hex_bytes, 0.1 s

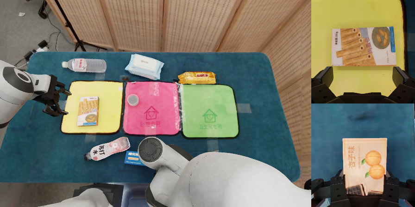R 24 824 51, 11 99 -3, -12 -2 -99, 45. L -390 732 291, 37 93 0, 2 -1 -100, 85. Camera 850, 0 93 37, 100 0 0

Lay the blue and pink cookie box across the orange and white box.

8068017F5800800800F118A18408177FC8137FF004
